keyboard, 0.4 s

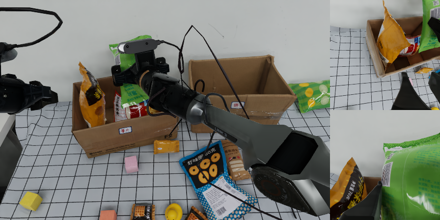R -97 396 542, -38 33 86, 92 10 37, 93. L -269 343 364, 27 71 65, 96 -27 -10, 33. Camera 649, -2 73 68, 100 3 0

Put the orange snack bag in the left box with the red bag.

R> a3 f26 w3 i1 j1 x2
